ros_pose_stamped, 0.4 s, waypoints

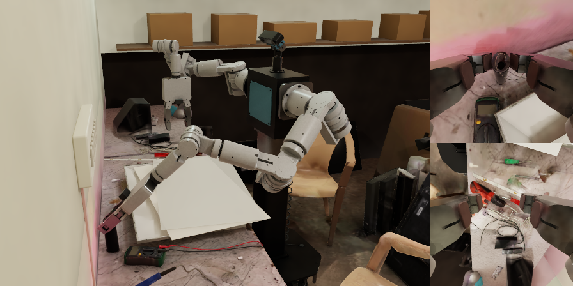R 360 -440 186, 1 2 -100, 100 -2 1, 101. L 877 331 109, 60 -37 -71, -52 -85 0, 38. Base. Camera 984 1630 876, -36 -87 -34, -93 38 0
right_pose: {position: {x: 0.3598, y: -0.4402, z: 0.1859}, orientation: {x: -0.713, y: -0.701, z: -0.008, w: 0.003}}
right_gripper: {position: 0.1010}
left_pose: {position: {x: 0.8774, y: 0.3309, z: 0.1089}, orientation: {x: 0.890, y: -0.251, z: 0.366, w: 0.106}}
left_gripper: {position: 0.0378}
base: {forward: 0.0000, left: 0.0000, turn_left: 0.000}

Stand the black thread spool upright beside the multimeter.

right_pose: {position: {x: 0.3598, y: -0.4395, z: 0.1858}, orientation: {x: -0.713, y: -0.701, z: -0.009, w: 0.004}}
left_pose: {position: {x: 0.8774, y: 0.3309, z: 0.1069}, orientation: {x: 0.889, y: -0.251, z: 0.368, w: 0.105}}
left_gripper: {position: 0.0369}
